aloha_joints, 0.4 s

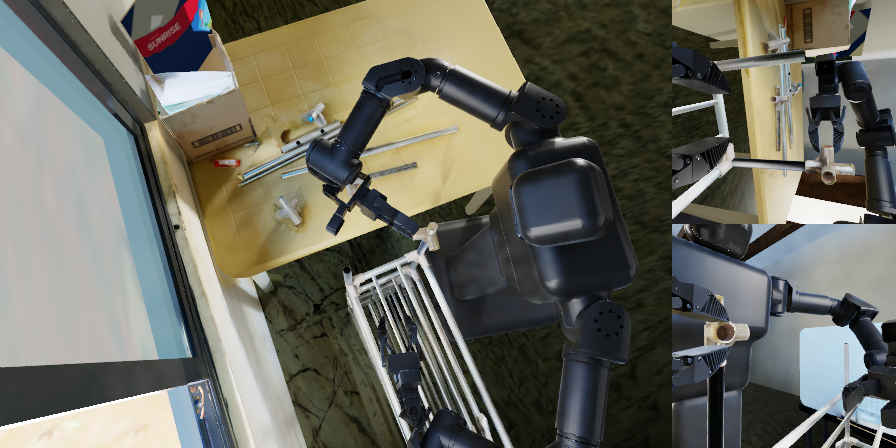R joints -98 -39 112 -87 -99 69 90, 289 -66 210, -70 72 5, -4 4 -100, 27. L joints -90 67 -131 -97 68 -38 -49, 365 133 98, -4 -98 -19, -100 4 0, 50. Camera 525 188 1382, -4 -25 -97, -98 17 0
[-1.570, 1.165, -2.295, -1.687, 1.185, -0.668, -0.860, 0.53, -1.708, -0.685, 1.963, -1.517, -1.727, 1.201, 1.565, 0.28]

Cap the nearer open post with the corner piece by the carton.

[-1.570, 1.165, -2.295, -1.687, 1.185, -0.668, -0.860, 0.53, -1.676, -0.674, 1.973, -1.502, -1.708, 1.173, 1.568, 0.00]
